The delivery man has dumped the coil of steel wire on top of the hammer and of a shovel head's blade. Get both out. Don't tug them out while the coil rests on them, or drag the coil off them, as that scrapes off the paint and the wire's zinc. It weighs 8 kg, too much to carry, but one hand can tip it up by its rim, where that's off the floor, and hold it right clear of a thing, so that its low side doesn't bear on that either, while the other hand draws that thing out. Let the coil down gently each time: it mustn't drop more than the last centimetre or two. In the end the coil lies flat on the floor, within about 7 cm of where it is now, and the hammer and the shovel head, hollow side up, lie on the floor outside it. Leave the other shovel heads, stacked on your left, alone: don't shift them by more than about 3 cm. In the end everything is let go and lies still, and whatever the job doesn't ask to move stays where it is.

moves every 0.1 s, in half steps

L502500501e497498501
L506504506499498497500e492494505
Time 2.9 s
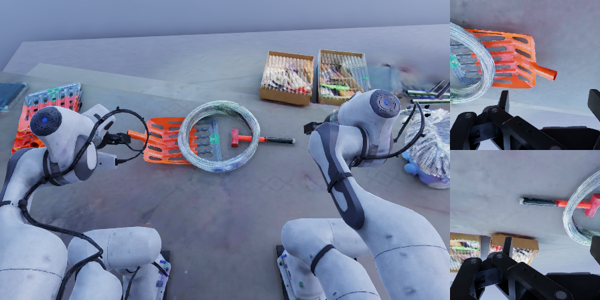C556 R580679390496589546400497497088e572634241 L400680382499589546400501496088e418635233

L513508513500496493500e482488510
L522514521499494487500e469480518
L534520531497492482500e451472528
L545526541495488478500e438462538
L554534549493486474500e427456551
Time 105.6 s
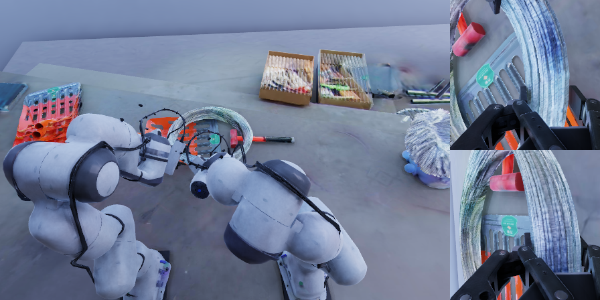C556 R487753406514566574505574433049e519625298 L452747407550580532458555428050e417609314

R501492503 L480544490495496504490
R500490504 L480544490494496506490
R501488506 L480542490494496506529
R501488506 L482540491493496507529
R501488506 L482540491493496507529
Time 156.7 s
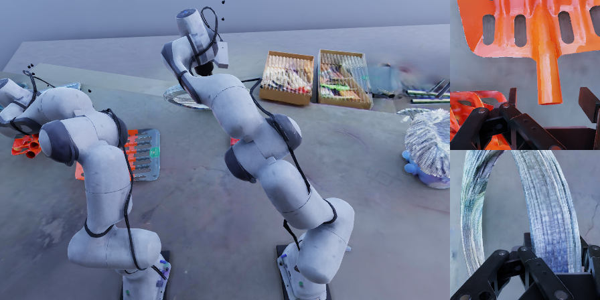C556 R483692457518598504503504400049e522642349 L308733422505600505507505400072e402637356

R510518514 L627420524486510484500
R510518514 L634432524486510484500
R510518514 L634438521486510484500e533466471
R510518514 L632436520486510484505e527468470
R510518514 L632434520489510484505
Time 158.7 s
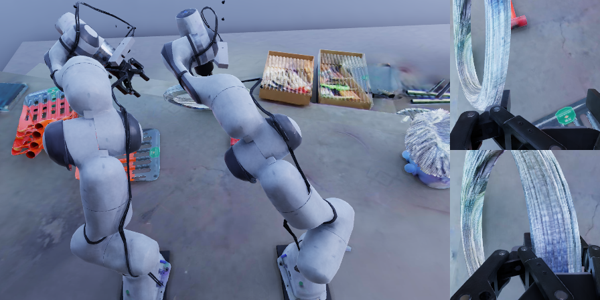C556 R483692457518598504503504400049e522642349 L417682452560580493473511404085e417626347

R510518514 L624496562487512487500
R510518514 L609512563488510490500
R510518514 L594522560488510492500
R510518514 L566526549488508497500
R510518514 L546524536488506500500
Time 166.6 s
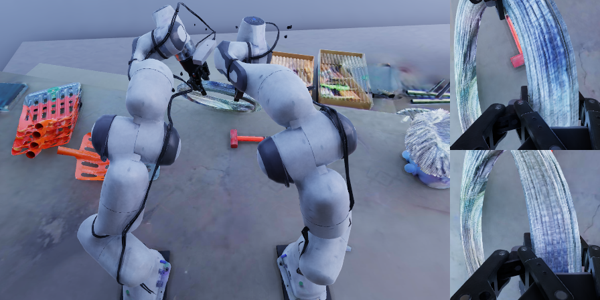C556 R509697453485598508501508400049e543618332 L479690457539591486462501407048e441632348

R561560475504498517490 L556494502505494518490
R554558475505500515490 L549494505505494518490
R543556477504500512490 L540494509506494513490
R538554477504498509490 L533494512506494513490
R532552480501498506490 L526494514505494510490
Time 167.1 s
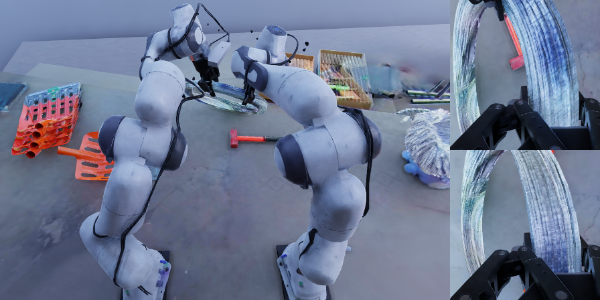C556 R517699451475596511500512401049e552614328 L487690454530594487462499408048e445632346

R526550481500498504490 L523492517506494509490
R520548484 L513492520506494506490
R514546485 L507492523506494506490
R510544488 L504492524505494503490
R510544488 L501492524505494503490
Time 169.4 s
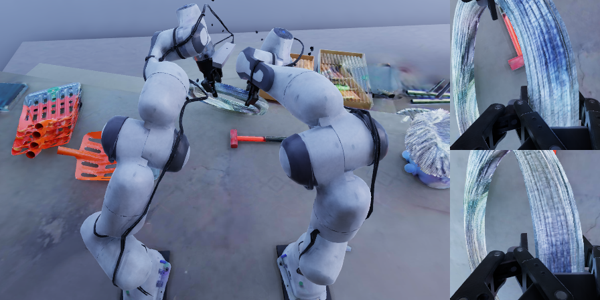C556 R519700451472595513499513401056e554613327 L489690453528595487462499408049e447632345

R494508487497498501532
R483512478496496500519 L504496505
R477514473493494500506 L507492512
R478516472493494500500 L511490516506496499490
R487514475493496500500 L511488516506496499490
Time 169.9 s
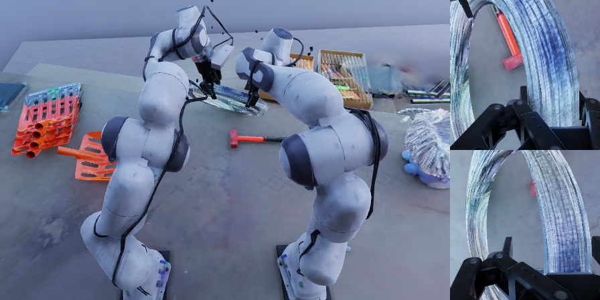C556 R519700451472595514499514401088e554613327 L488691451527595484460496408049e447632345

R497512482 L511488516506496499490
R502506489 L511488516506496499490
R503500495 L511488516506496499490
R504498498 L511488516506496499490
R504496500 L511488516506496499490
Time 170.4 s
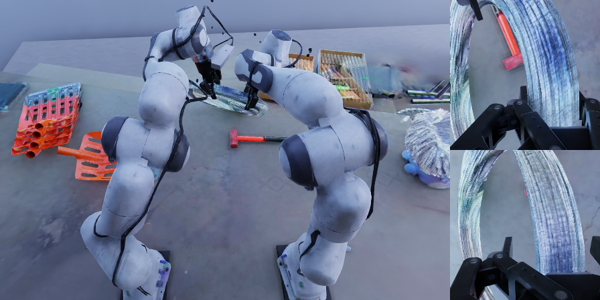C556 R518701449472595511500512401088e555613326 L488691451527595484460496408049e447632345

R510474495 L511488516506496499490
R517452492 L511488516506496499490
R521432485 L511488516506496499490
R522418483 L511488516506496499490
R537418479 L511488516506496499490
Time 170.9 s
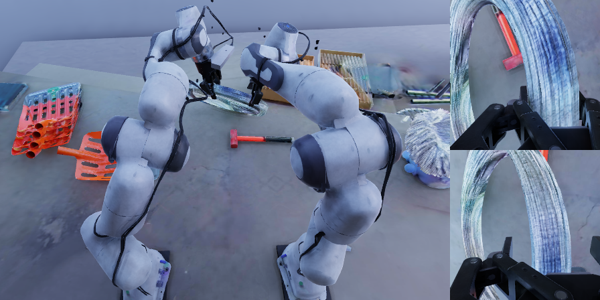C556 R522693447473595511499512401088e561611324 L488691451527595484460496408049e447632345

R552424474 L511488516506496499490
R580456471497502501500 L511488516506496499490
R600486469496504502500 L511488516506496499490
R618520468493504503495 L511488516506496499490
R623540467493502503495 L511488516506496499490
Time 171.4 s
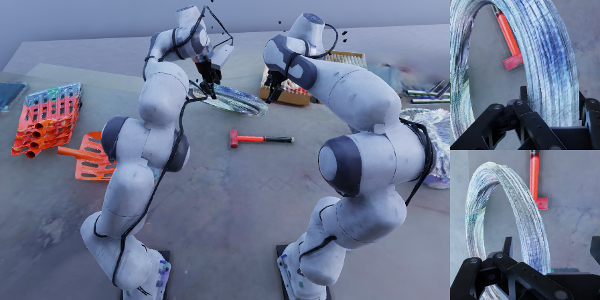C556 R538686443472596510497510401088e573609319 L488691451527595484460496408049e447632345

R624554470493500503492 L511488516506496499490
R622558473494498501500 L511488516506496499490
R611576486496496500494 L511488516506496499490
R600592495496496500500 L511488516506496499490
R579612510497496498494 L511488516506496499490
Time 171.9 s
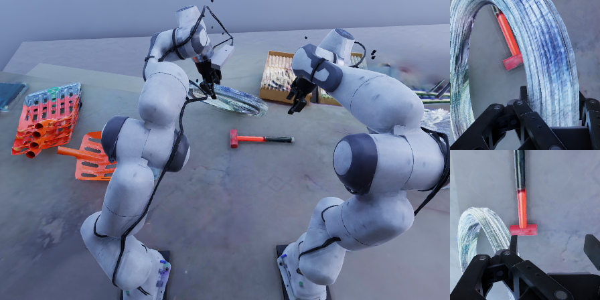C556 R564699437468595505494503400077e578610318 L488691451527595484460496408049e447632345

R564628529 L511488516506496499490
R562644544499500490494 L511488516506496499490
R567656555499500483500e319558638 L511488516506496499490
R573668556497500479494 L511488516506496499490
R572672555496498481500 L511488516506496499490
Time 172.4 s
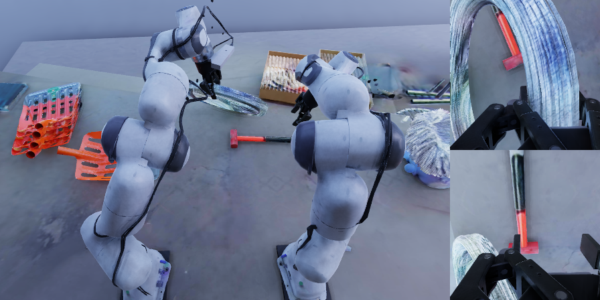C556 R573721439465594503493500400069e561614332 L488691451527595484460496408049e447632345

R554670556498498485494 L511488516506496499490
R538666555500498488500 L511488516506496499490
R517648548502498489495 L511488516506496499490
R501632543504496490500 L511488516506496499490
R494602539505496492500e471558560 L511488516506496499490
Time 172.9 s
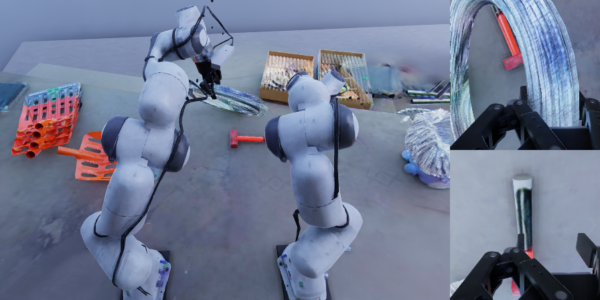C556 R575748443469595499492497400062e549626349 L488691451527595484460496408049e447632345

R496578536506496494500e480546546 L511488516506496499490
R503548533508496495500 L511488516506496499490
R509526530508498498500 L511488516506494499490
R515514529508498498500 L511488516506494499490
R514512526508498498500 L511488516506494499490
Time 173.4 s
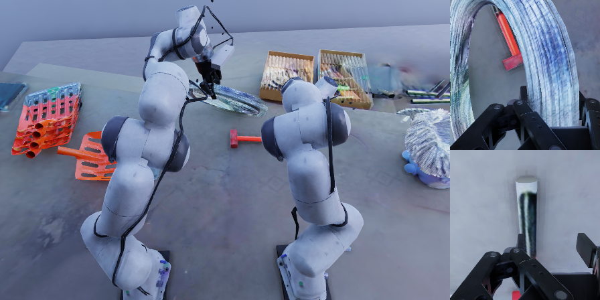C556 R574754444470595499492497400062e548630353 L488691451527595484460496408049e447632345

R513514525508496498500 L511488516506494499490
R510514521507496497500 L511488516506494499490
R510516518505498496500 L511488516506494499490
R509514513 L511488516506494499490
R506512509 L511488516506494499490
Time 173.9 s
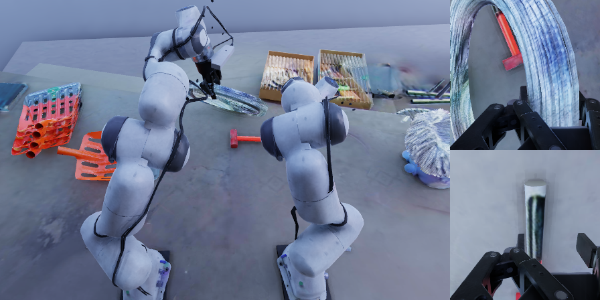C556 R575755446471596502493500400062e547631354 L488691451527595484460496408049e447632345

R504506505 L511488516506494499490
L511488516506494499490
R500496500 L511488516506494499490
R498494499 L511488516506494499490
R499494497 L511488516506494499490
R498494496 L511488516506494499490
R498494496 L511488516506494499490
R497494498 L511488516506494499490
R497494498 L511488516506494499490
R497494498 L511488516506494499490
R488518504501498503500 L511488516506494499490
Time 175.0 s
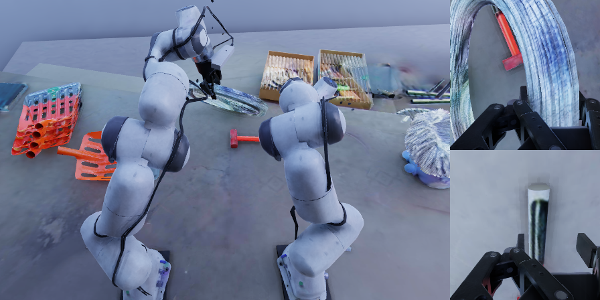C556 R575756447472596502493500400062e547633356 L488692451527595484460496408049e447632345

R481542511500496504500 L511488516506494499490
R482544510501494503500 L511488516506494499490
R488556511 L511488516506494499490
R492562512 L511488516506494499490
R494562513 L511488516506494499490
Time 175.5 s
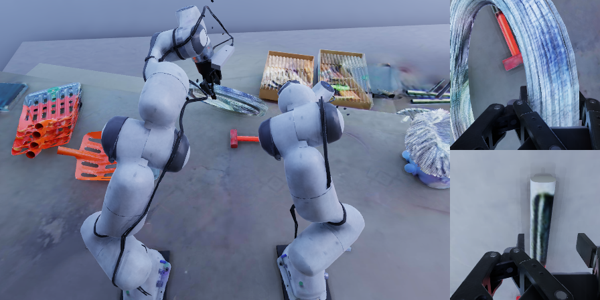C556 R571762448468595502495501400062e546635357 L488692451527595484460496408049e447632345

R498552511 L511488516506494499490
R501546510 L511488516507494497490
R501540510e478540524 L511488516507494497490
R501538510e477538521 L511488516507494497490
R500536507 L511488516507494497490
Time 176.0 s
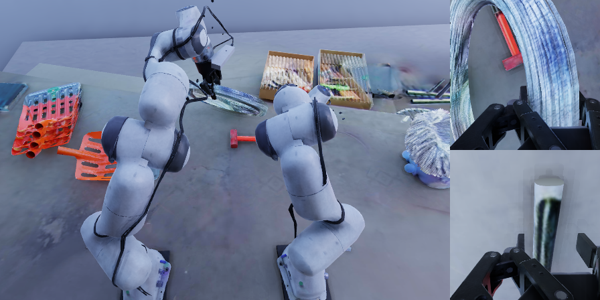C556 R570767449468595503495501400062e545638360 L488692451527595484460496409050e447632345

R501532506498496496500 L511488516507494497490
R500530504498496496500 L511488516507494497490
R498530503 L511488516507494497490
R496530502 L511488516507494497490
R496528502 L511488516507494497490
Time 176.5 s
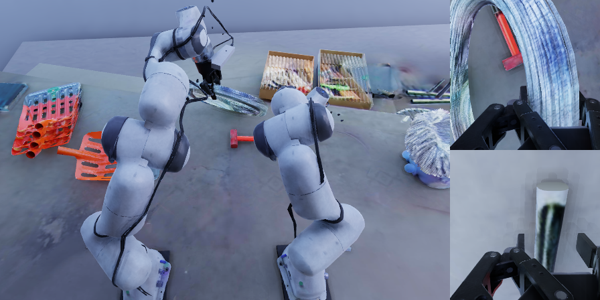C556 R570770449469595502495501400062e544640362 L488692451527595484460496409050e447632345

R498524503e479526510 L511488516507494497490
R501520503498498496460e480524509 L511488516507494497490
R501516503498496496460 L511488516507494497490
R502514501498496496460 L511488516507494497490
R502512501498496496460 L511488516507494497490
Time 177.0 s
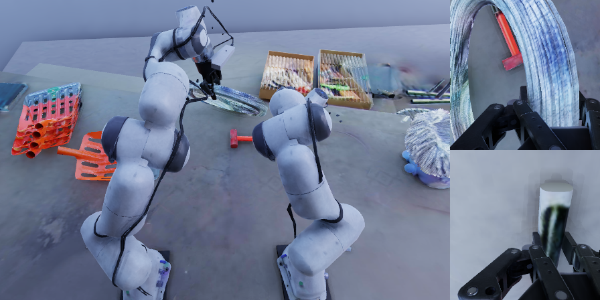C556 R569772449469595502495501400029e543642362 L488692451527595484460496409050e447632345

R501512498497498498471 L511488516507494497490
R501512498497498498470 L511488516507494497490
R501512498497498498470 L511488516507494497490
R501512498 L511488516507494497490
R501512498 L511488516507494497490
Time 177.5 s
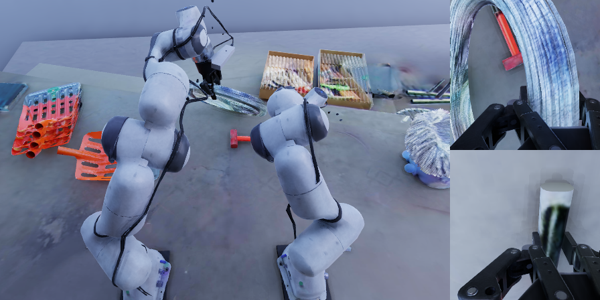C556 R569772449469595501496500400030e541643362 L488692451527595484460496409050e447632345

R501512498 L511488516507494497490
R501512498 L511488516507494497490
R501512498 L511488516507494497490
R501512498 L511488516507494497490
R501512498 L511488516507494497490
R501512498 L511488516507494497490
R501512498 L510488518507494497490
R501512498 L511488516507494497490
R501512498 L513488518507494497490
R501512498 L511488516507494497490
R501512498 L510488518507494497490
R501512498 L511488516507494497490
R501512498 L511488519507494497490
R501512498 L513488518507494497490
R501512498 L513488518507494497490
R499492497 L511488519507494497490
R499474497 L511488519507494497490
R502464497 L511488519507494497490
R503456495 L511488519507494497490
R510448492 L511488519507494497490
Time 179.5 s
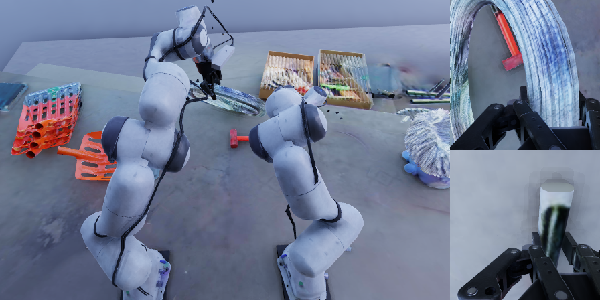C556 R569770450470595502497501400030e540643362 L488692451527595484460496409050e447632345

R515444491 L513488518507494497490
R522440488 L513488518507494497490
R529436485 L511488519507494497490
R538444481 L511488519507494497490
R546452480 L511488519507494497490
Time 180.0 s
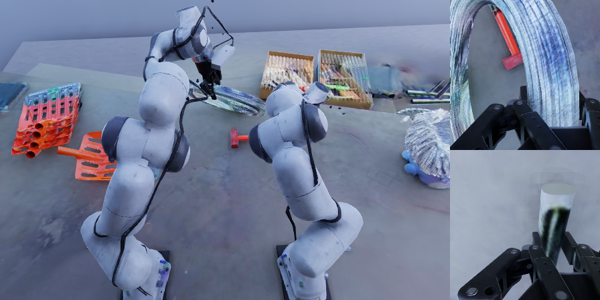C556 R570765451470595501499501400030e540642361 L488692451527595484460496409050e447632345

R554460478497506501490 L511488519507494497490
R560466477 L511488519507494497490
R567470476 L511488519507494497490
R577472476 L513488518507494497490
R587472475 L511488519507494497490
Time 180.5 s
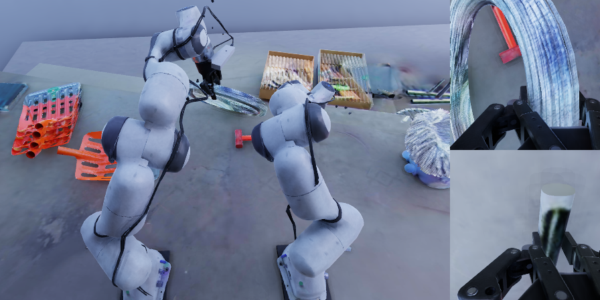C556 R577764450470595501497500400030e542641362 L488692451527595484460496409050e447632345

R593472474 L511488519507494497490
R600472474 L511488519507494497490
R604474474 L511488519507494497490
R609474474e541494510 L511488519507494497490
R613474475e539500513 L511488519507494497490
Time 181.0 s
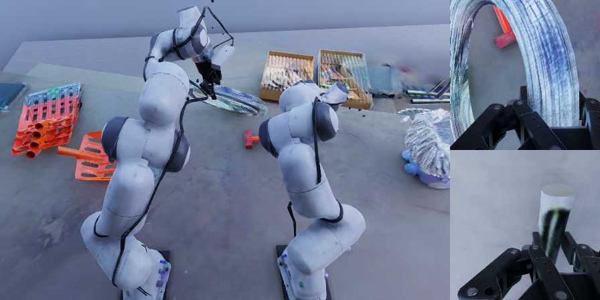C556 R590763447469595501496500400030e548641364 L488692451527595484460496409050e447632345

R617478477 L511488519507494497490
R617484480 L511488519507494497490
R619490481 L511488519507494497490
R621490482 L511488519507494497490
R622488480e542526527 L511488519507494497490
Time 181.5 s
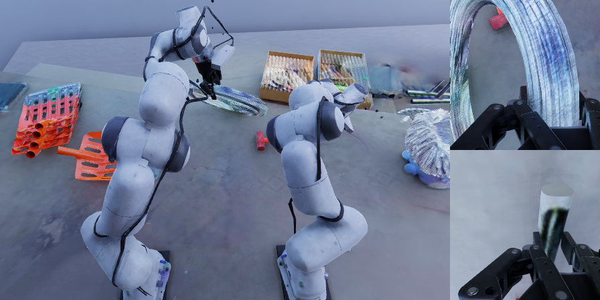C556 R606763444468595501497500400028e554644367 L488692451527595484460496409050e447632345

R622488480e539530527 L511488519507494497490
R597488486 L511488519507494497490
R586502488 L511488519507494497490
R568512491500502500479 L511488519507494497490
R549518491501502503491e515536521 L511488519507494497490
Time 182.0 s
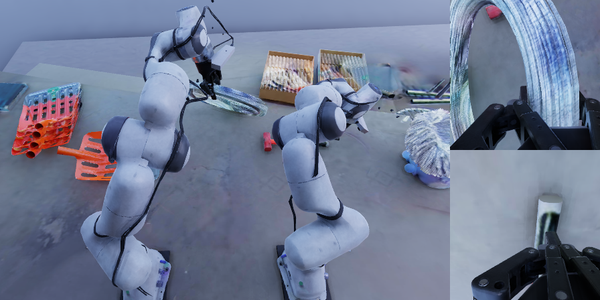C556 R621762443471596501498500400000e558648371 L488692451527595484460496409050e447632345

R539522491e509540523 L511488519507494497490
R500500500500500500500 L511488519507494497490
R500500500500500500500 L511488519507494497490
R496492500 L511488519507494497490
R500490496 L511488519507494497490
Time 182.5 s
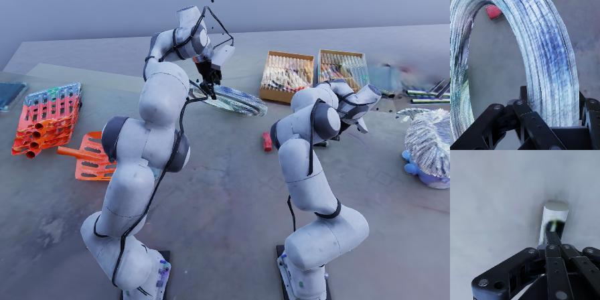C556 R622765444471596500500500400000e557654374 L488692451527595484460496409050e447632345

R509490489 L511488519507494497490
R512492489501506503500e516480494 L511488519507494497490
R510492488501506503500e516480494 L511488519507494497490
R510492488501506503500 L511488519507494497490
R508492488501506503500 L511488519507494497490
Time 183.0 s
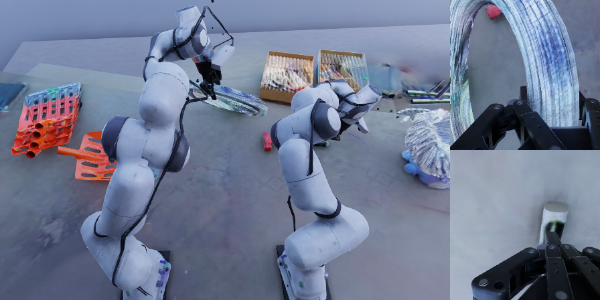C556 R623765444471596501499501400000e557653374 L488692451527595484460496409050e447632345

R504492490 L511488519507494497490
R497492493 L511488519507494497490
R492492495 L511488519507494497490
R493494496 L511488519507494497490
R497496498 L511488519507494497490
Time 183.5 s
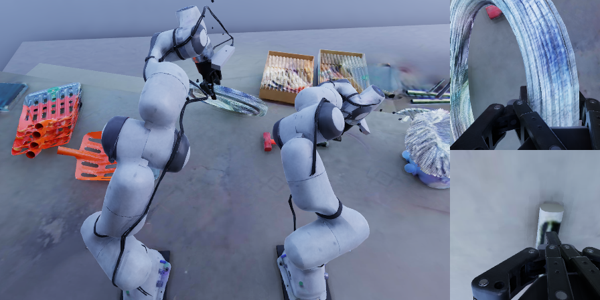C556 R623764443469595502498501400000e558651373 L488692451527595484460496409050e447632345

L511488519507494497490
L511488519507494497490
R503504499 L511488519507494497490
R503504499 L511488519507494497490
R503504499 L511488519507494497490
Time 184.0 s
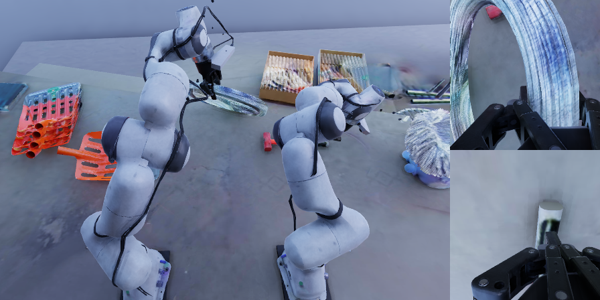C556 R623764443470595502497501400000e558650372 L488692451527595484460496409050e447632345

L511488519507494497490
L511488519507494497490
R490500501498500489532 L511488519507494497490
R478496500497500479532 L511488519507494497490
R465496499497500472540 L511488519507494497490
R454494497497500467540 L511488519507494497490
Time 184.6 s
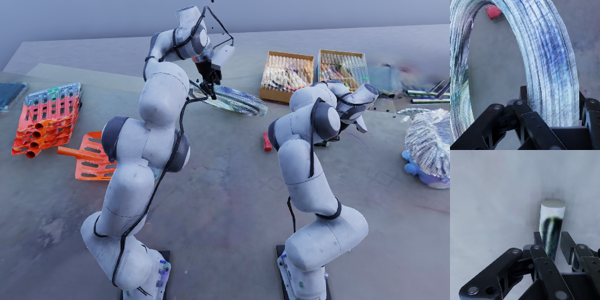C556 R620764444478598501497500400034e553650371 L488692451527595484460496409050e447632345

R457504494497500472535 L511488519507494497490
R463514491496502476521 L511488519507494497490
R479524489497502482508 L511488519507494497490
R491528487498502485500 L511488519507494497490
R504532490498500489500 L511488519507494497490
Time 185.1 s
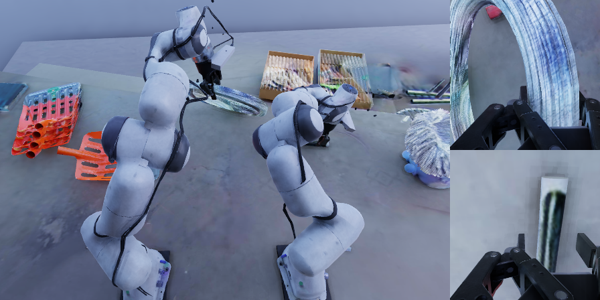C556 R612766443490600500497500400061e542650367 L488692451527595484460496409050e447632345

R506536494498500492500 L511488519507494497490
R508528498499502494500 L511488519507494497490
R508528503 L511488519507494497490
R508526505 L511488519507494497490
R507528507 L511488519507494497490
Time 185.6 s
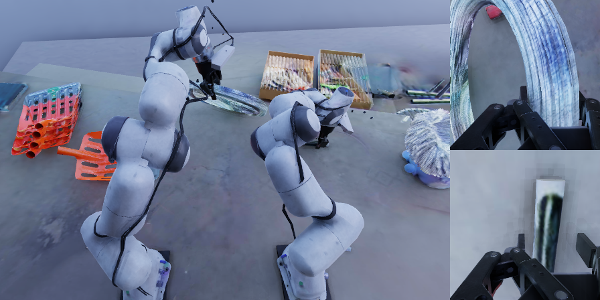C556 R612770441493600498497498400061e541652368 L488692451527595484460496409050e447632345

R506528509 L511488519507494497490
R506530509 L511488519507494497490
R508532510 L511488519507494497490
R508526510 L511488519507494497490
R509520513 L511488519507494497490
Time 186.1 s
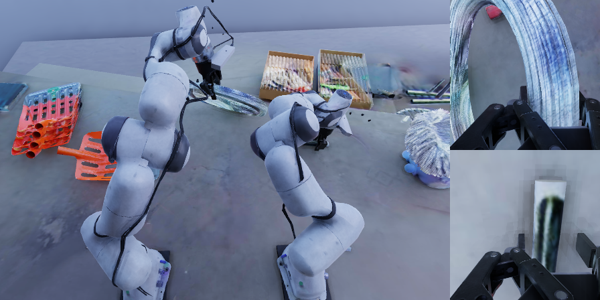C556 R612773441493600498496498400061e541653369 L488692451527595484460496409050e447632345

R509516513 L511488519507494497490
R508512514 L511488519507494497490
R508512514 L511488519507494497490
R508512514 L511488519507494497490
R507510512 L511488519507494497490
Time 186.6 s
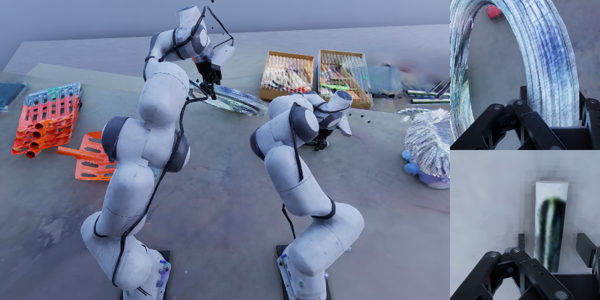C556 R612774442493600499494499400061e540654369 L488692451527595484460496409050e447632345

R508508510 L511488519507494497490
R505504508 L511488519507494497490
R502500504 L511488519507494497490
L511488519507494497490
L511488519507494497490
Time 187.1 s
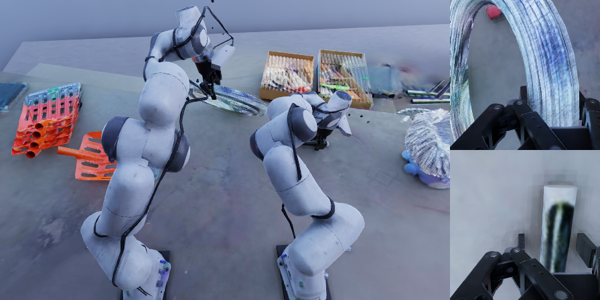C556 R613775443494600500496500400062e540656370 L488692451527595484460496409050e447632345

R499498497 L511488519507494497490
R499498497 L511488519507494497490
R499498497 L511488519507494497490
R498498496 L511488519507494497490
R498498496 L511488519507494497490
R498498496 L511488519507494497490
R498498496 L511488519507494497490
L511488519507494497490
